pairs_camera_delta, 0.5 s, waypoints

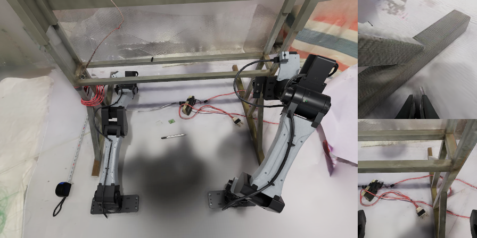R 296 -121 639, -2 -40 92, 100 -5 1, 98. L -372 -195 1198, -66 -19 72, 64 -65 41, 8. Camera 927, -2 -52 -85

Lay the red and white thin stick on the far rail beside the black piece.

R: position x=+0 y=+0 z=+0 rotation rx=-0.1 ry=+0.0 rz=+0.0 grip=+1 | L: position x=+20 y=-8 z=+12 rotation rx=-0.8 ry=+4.3 rz=+3.0
